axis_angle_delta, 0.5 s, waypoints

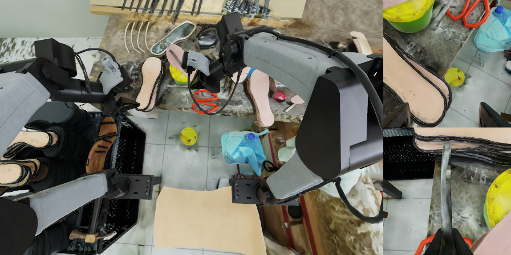R 334 2 116, -3 70 -72, 100 -1 -5, 8. L 275 191 148, 29 -59 -75, -89 -46 2, 60. Camera 51 -19 586, 28 4 -96, 3 -100 -4

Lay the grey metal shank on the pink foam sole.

right position: 5.7 0.4 0.4; rotation: -0.03 -0.05 -1.00 36.5; gripper: 0.3
left position: -5.1 7.8 0.3; rotation: 0.28 0.16 0.95 37.6; gripper: 6.0
